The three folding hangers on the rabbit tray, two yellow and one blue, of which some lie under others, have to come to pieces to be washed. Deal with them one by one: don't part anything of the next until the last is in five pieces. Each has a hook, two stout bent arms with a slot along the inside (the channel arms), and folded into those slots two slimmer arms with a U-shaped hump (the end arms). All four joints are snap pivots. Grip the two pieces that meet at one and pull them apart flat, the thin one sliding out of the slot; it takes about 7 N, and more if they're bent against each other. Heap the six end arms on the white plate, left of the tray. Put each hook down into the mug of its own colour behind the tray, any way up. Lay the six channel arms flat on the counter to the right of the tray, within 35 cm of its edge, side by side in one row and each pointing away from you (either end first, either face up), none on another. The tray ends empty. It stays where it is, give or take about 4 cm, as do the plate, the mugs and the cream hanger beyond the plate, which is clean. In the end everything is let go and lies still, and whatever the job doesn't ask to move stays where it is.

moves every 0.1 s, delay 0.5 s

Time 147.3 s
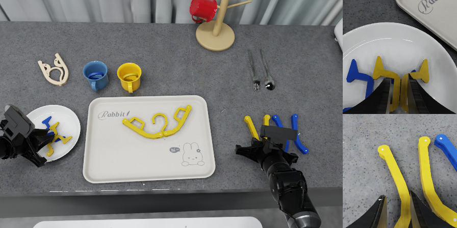C562 R575677322506568573599502490023 L424674322544570556575505434019

R461500503495477496500 L531493489504512503500
R461500503495477497500 L531493489504512503500
R460499502495477497500 L531493489504513503500
R460499502495477498500 L531493489503513503500
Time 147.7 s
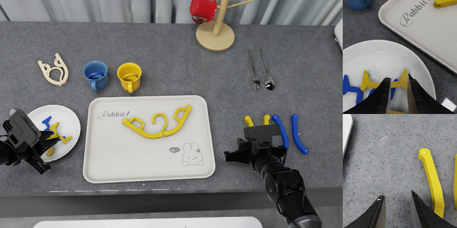C562 R563674321491570571599496516027 L431668317545568558568515429019

R459499501495477498500 L531493490503513502500
R459499501496476499500 L530491491504513502500
R458499500496476500500 L529490493504512502500
R457498499497476501500 L527490494504511501500
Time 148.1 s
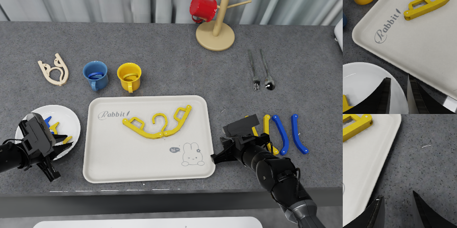C562 R550674323477574563591493542028 L442665313552567553555521419019

R456498498497476502500 L524491496504510501500
R456497497498476503500 L520492497503508501500
R456496497498475504500 L517492499503507501500
R455495496499475505500 L514494500502505500500
